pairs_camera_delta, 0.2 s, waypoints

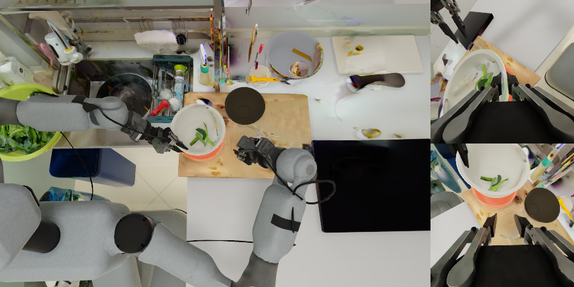R 85 10 921, -39 -16 91, 55 -83 9, 41. L -115 23 955, 69 37 62, -61 77 20, 10. Camera 1109, 0 -28 -96

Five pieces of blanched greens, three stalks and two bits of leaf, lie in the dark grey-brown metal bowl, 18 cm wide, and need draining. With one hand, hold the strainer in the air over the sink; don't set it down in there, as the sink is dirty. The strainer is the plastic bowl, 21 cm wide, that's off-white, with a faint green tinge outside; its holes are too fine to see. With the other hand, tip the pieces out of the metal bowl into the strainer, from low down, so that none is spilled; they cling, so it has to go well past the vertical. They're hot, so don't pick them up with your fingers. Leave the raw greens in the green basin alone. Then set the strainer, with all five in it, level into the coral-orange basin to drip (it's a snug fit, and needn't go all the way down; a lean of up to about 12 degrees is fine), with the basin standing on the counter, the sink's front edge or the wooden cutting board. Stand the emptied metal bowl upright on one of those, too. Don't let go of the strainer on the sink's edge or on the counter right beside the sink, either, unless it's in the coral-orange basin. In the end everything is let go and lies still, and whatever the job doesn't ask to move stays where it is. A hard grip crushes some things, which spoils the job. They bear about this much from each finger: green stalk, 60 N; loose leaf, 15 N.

R: position x=+0 y=+0 z=+0 rotation rx=+0.0 ry=+0.0 rz=+0.1 grip=+1 | L: position x=+1 y=+7 z=+22 rotation rx=+0.0 ry=+0.7 rz=+0.8 grip=-10
